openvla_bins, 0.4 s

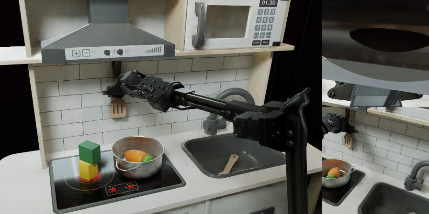R -104 -40 744, -49 -1 87, 86 -17 48, 30. Camera 418, 4 -92 -39

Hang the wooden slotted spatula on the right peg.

145 134 109 130 127 130 163
